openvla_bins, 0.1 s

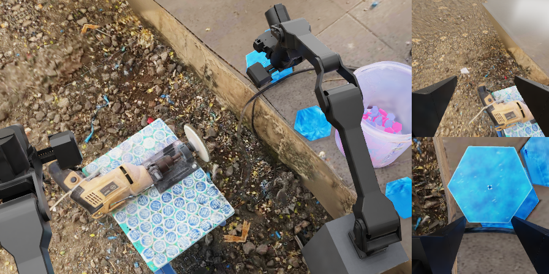R 196 -183 1466, -8 29 95, 82 -52 23, 64. L -329 19 941, -27 -41 87, 93 -33 14, 86. Camera 1151, 0 -39 -92

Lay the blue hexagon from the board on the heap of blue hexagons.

128 129 129 128 128 128 72 128 128 128 128 128 128 255
